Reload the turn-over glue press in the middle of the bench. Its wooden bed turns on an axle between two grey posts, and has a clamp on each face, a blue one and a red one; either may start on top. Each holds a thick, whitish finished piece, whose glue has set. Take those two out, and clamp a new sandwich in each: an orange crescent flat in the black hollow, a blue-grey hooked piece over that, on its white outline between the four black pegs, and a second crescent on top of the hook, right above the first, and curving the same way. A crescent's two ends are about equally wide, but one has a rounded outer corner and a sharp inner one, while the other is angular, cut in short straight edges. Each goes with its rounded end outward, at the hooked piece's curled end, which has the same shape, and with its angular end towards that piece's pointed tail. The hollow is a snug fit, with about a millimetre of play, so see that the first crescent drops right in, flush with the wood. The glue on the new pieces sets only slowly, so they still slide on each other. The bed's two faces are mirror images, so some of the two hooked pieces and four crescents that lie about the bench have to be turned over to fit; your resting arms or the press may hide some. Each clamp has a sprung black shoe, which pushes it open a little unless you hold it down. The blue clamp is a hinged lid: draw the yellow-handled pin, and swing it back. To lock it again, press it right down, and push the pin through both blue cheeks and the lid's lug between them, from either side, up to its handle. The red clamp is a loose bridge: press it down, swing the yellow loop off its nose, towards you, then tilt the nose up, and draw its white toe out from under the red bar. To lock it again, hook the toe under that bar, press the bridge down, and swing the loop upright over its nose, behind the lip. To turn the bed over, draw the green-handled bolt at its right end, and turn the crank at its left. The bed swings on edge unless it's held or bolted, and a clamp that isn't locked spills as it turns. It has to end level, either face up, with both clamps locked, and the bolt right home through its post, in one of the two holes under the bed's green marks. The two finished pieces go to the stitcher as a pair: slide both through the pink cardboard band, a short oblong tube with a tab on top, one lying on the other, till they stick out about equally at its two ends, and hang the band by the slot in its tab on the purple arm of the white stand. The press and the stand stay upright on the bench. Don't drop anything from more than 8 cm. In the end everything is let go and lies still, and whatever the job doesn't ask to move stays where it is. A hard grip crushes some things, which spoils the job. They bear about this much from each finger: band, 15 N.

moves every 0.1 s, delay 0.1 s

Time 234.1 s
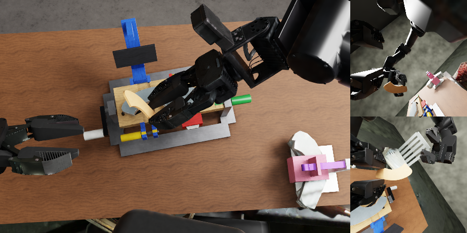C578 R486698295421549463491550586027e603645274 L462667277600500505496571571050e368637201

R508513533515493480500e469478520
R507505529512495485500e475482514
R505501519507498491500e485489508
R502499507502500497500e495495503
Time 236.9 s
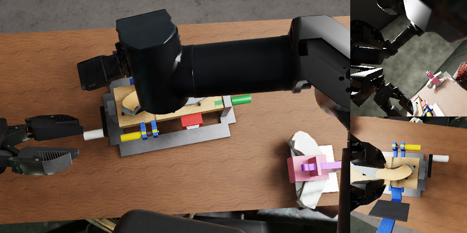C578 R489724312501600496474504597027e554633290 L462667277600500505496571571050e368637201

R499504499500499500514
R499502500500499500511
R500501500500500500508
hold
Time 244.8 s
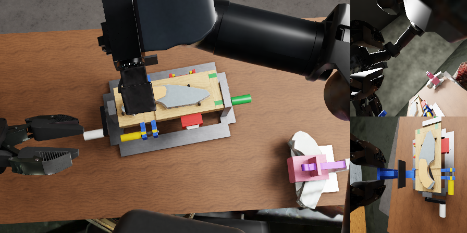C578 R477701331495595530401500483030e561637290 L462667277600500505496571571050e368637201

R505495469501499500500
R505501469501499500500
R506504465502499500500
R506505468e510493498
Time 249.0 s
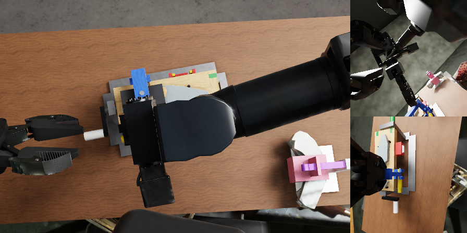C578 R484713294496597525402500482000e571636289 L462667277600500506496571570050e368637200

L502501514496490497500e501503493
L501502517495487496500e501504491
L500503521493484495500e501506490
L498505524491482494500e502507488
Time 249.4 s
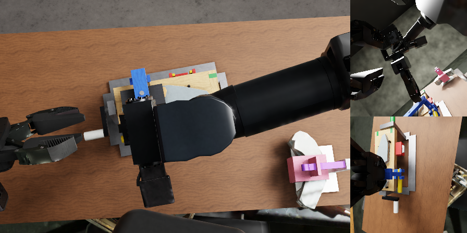C578 R484713294496597525402500482000e571636289 L462668284597496523488576564050e369638197

L495508527488480493500e502509488
L491513528485479492500e503511487
L488518527483478492500e503513486
L486524525481478492500e504515485
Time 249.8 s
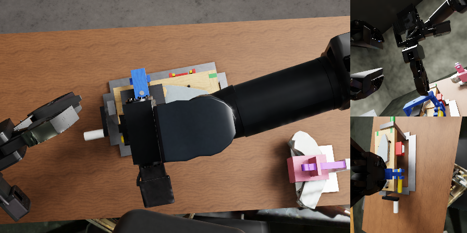C578 R484713294496597525402500482000e571636289 L459673296585495552479588543050e370642192

L486531520478478491500e505517486
L487538514475480490500e505518487
L492543506473482490500e506519488
L497547499472485490500e506520489
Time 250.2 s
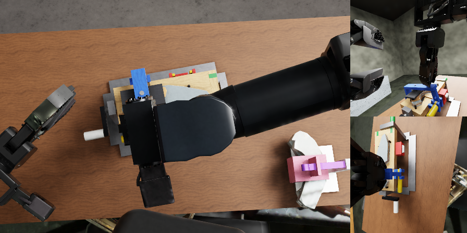C578 R484713294496597525402500482000e571636289 L453688304565508576482598504050e372649187

L505548490471488489500e507520491
L512548483471490489500e507520493
L520545476472494489500e507520494
L525540472474497489500e507518495
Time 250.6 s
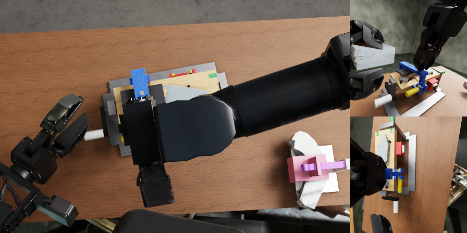C578 R484713294496597525402500482000e571636289 L455709299554533577499592461050e374657183

L526532471477498490500e506516497
L527525471480500492500e505514498
L524519474483501493500e505512499
L519512480488501494500e503509499
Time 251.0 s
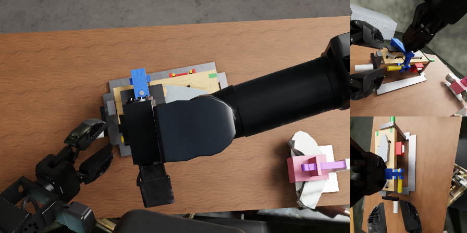C578 R484713294496597525402500482000e571636289 L465722287558549564511574433050e377663182

L512506488494501497500e502505500
L505502495e501503500
hold
hold
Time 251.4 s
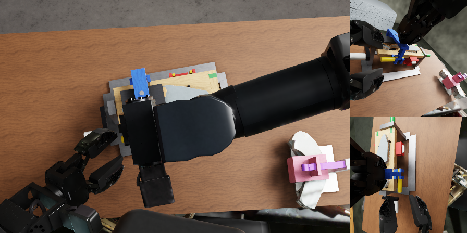C578 R484713294496597525402500482000e571636289 L469724283561552560513568428050e377665182

hold
hold
L503503503499500500486
L506506506499500500486
L507507507500500500480
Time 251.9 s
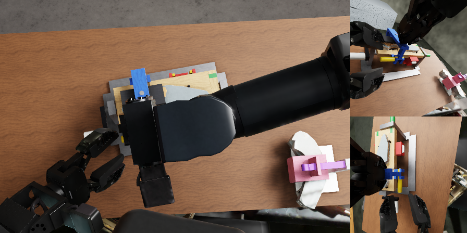C578 R484713294496597525402500482000e571636289 L470725284561553559513567427044e377666183

L508507508500500500486
L505504505500500500492
L504504505
L504506505
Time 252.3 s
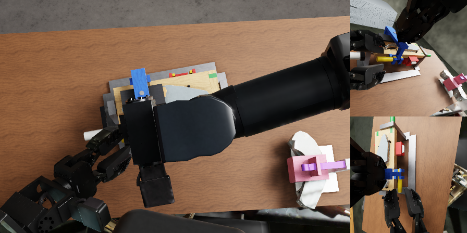C578 R484713294496597525402500482000e571636289 L472727286561553559513567427028e377669188

L504506506
L504504505
L503504504
L501502502500500500483
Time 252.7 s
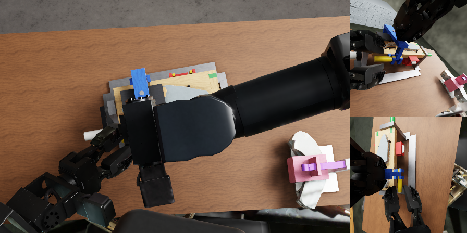C578 R484713294496597525402500482000e571636289 L474729288561552559513567427028e378672189

L500501501500500500483
L500501500500500500487
L500501500500500500495
hold
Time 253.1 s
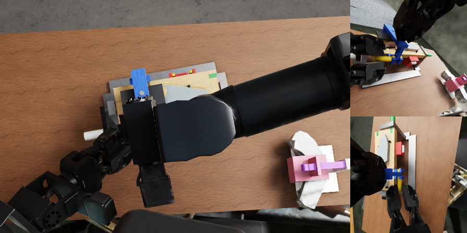C578 R484713294496597525402500482000e571636289 L474729288561552559513567427015e378673190

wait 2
L497500499500500500506
L494500499
L492500499
L494500500e500497495
L495500500e501499495
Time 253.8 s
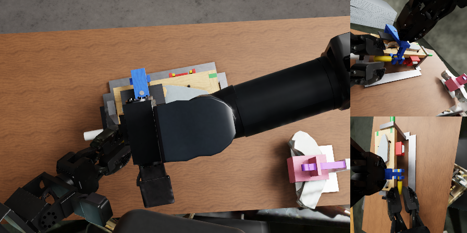C578 R484713294496597525402500482000e571636289 L473729288561552559513567427015e377671189

L495500500
L494500499
L494500499
L495500500
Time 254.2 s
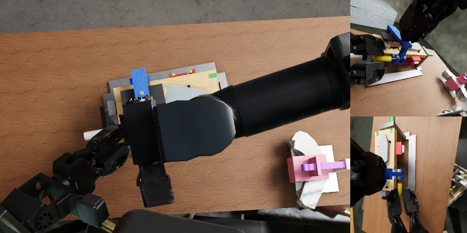C578 R484713294496597525402500482000e571636289 L471730288561552559513567427015e377670188

L496500500
L496499500
L496499500
L495500500
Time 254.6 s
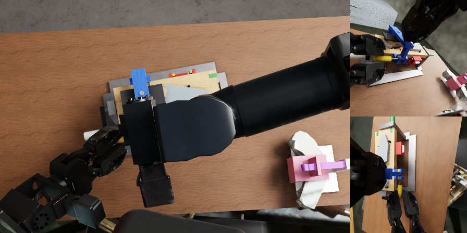C578 R484713294496597525402500482000e571636289 L469730287561552559513567427015e377669187

L495500500
L495500500
L495499500
L495499500
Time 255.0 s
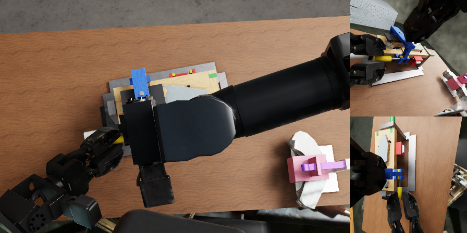C578 R484713294496597525402500482000e571636289 L468730287561552559513567427015e377667186

L497500500
hold
hold
hold
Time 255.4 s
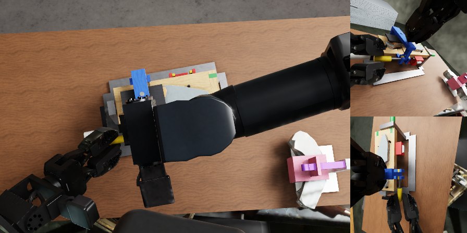C578 R484713294496597525402500482000e571636289 L467730287561552559513567427015e377667185

R501503497
R501507495
R501506496
R501506497
R501507496
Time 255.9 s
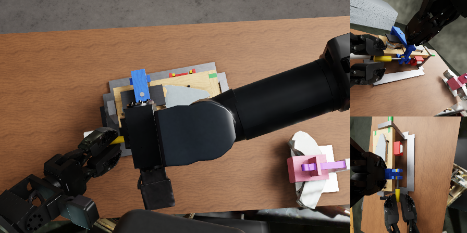C578 R484715293496597525402500482000e571637289 L467730287561552559513567427015e377667185

R501507496
R501507497
R501506498
R501506499
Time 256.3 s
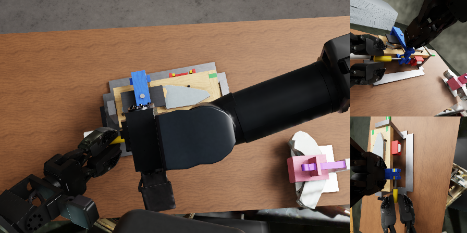C578 R484717292495597525402500482000e570638289 L467730287561552559513567427015e377667185

R500507499
R500505500
R501503500
hold
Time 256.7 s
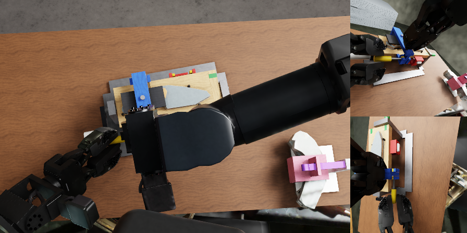C578 R484718292496597525402500481000e570638289 L467730287561552559513567427015e377667185

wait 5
R501503500
R501503500
R501503500
R501503500
R501503500
R501503500
R501503500
R501503500
R501503500
R501503500
R501503500 L502499499
R501503500 L504499499
R501503500 L505499499
R501503500 L504499500
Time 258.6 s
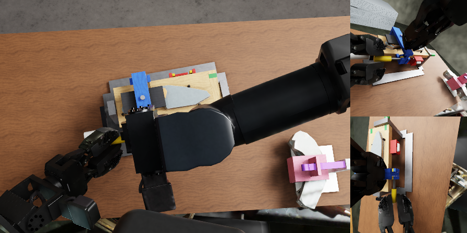C578 R484718292495597525402500481000e570638289 L467729287561552560513567427015e377667186

R501503500 L505499500
R501503500 L505499500
R501503500 L505500500
R501503500 L505500500
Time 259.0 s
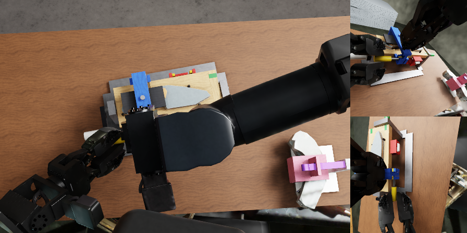C578 R484718292495597525402500481000e570638289 L469729287561552560514567427015e377668187

R501503500 L505500500
R501503500 L505500501
R501503500 L505500501
R501503500 L505500500
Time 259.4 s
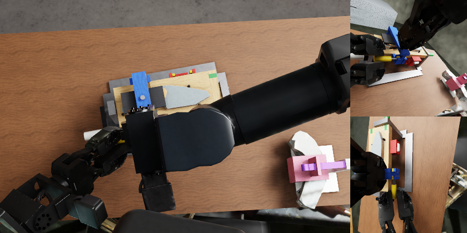C578 R484718292495597525402500481000e570638289 L471729287561552560513567427015e377669188

R501503500 L505500500
R501503500 L505500500
R501503500 L505500501
R501503500 L505500500
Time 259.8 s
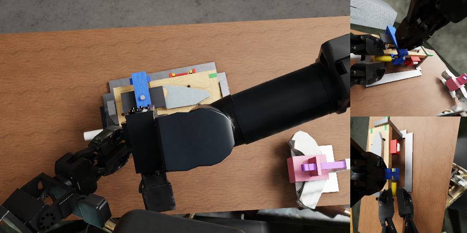C578 R484718292495597525402500481000e570638289 L472729288561552560513567427015e378671188

R501503500 L504500500
R501503500 L505500500
R501503500 L505500501e505509497
R501503500 L505500501e506509497
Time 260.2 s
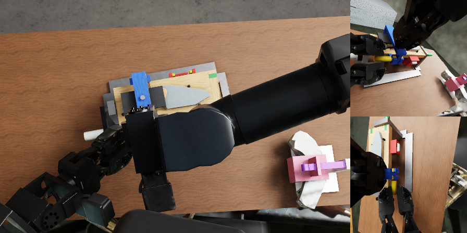C578 R484718292495597525402500481000e570638289 L474729288561552560513567427015e378673189

R501503500 L503500500
R501503500
R501503500
R501503500
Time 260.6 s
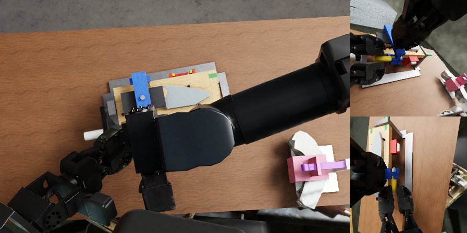C578 R484718292495597525402500481000e570638289 L474729288561552560513567427015e380675188

R501503500
R501503500
R501503500
R501503500
R501499500 L501500500501500500517
R501495500 L501500500501500500517
R501490500499501500514 L497497497500500500513
R500485502500501500507 L492494494500500500506
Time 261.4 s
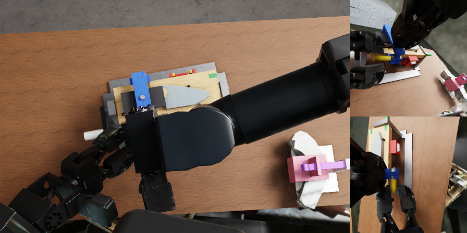C578 R484717292496597525402500482001e570638289 L475729288561552560513568427028e380674187

R500486502501500500505 L492494493
R500487502500500500513 L492491493500500501506
R501488501500500500514 L492486493500500501505
R500490503501500500526 L495487496501500500517
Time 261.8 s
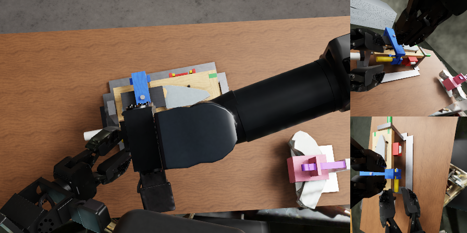C578 R484712292496597524402500482011e571636289 L472725285561552560513568427034e378669185

R501494501500500500520 L497491498500500500515
R501496501500500500513 L498493500500500500511
R501496502500501500505 L498493501500500501505
R501496501 L499495500e504503494
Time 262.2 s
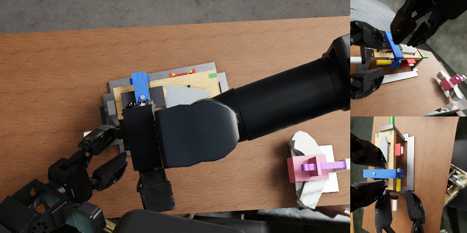C578 R484710292496597524402500481033e571634288 L471721284561552559513568427049e378666183

R500496502e500492499 L499495501e505504493
R501497502e500492499 L499494502
R501497502 L499494502
L498496501
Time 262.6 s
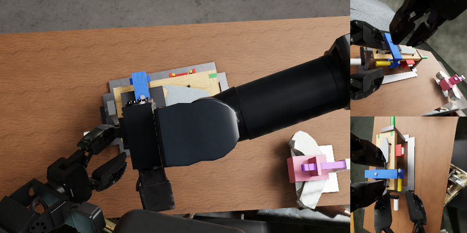C578 R484709292496597525402500482033e571632288 L471719284561552559513567427049e379667181

R500498500 L498497501
R500498500 L499496501
R500496501501500500516 L499498501
R500495501500500500516 L498500501e504503495
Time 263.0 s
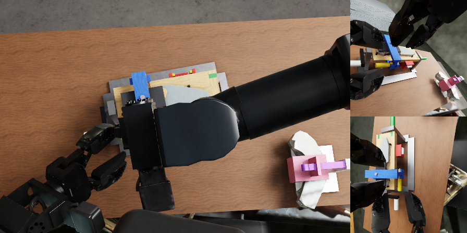C578 R484708292496597525402500482035e571632288 L471717284561552559513567427049e379667181

R500495500500500500512 L498501501e504504494
R500495501500500500505
R501494501
R501494502
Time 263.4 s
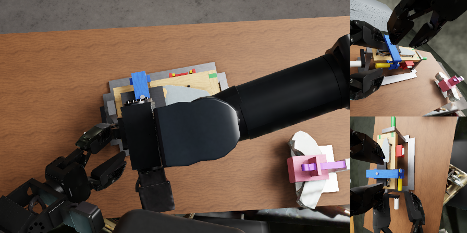C578 R484707292496597524402500481048e571631288 L471717284561552559513567427049e380668180

R501496502e501492499
R501498502e500493499
R501500502
hold
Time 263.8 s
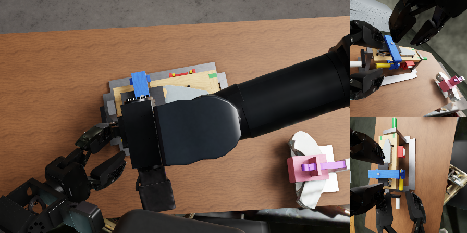C578 R484705292496597524402500482049e571629288 L471717285561552560513568427049e380668180

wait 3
L493506501497499501500e501501499
L477518503490499504500e502504500
L463523506485498506500e502506502
L467514508489498505500e501505503
